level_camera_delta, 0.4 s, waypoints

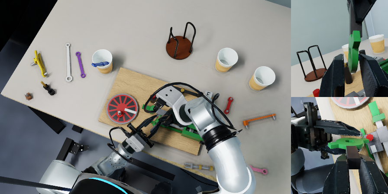R 56 770 202, -50 86 9, 60 27 75, 11. L 36 815 209, 72 -30 63, 70 27 -66, 17. Camera 944, 0 94 33, 100 0 0

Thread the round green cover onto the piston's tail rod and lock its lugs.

R518499496499495497489 L468509479492507508519
